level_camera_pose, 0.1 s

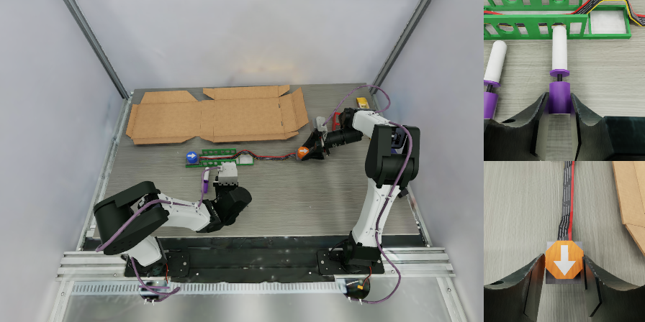R 223 794 497, -90 43 0, 0 2 100, 38. L -62 817 377, -2 40 92, 100 1 2, 22. Camera 853, -1 87 50, 100 2 0
R556698374410543500500502600038 L484704344498540592600501502022

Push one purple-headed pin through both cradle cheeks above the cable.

R556699374410543500500502600000 L484704345497539592600501503000
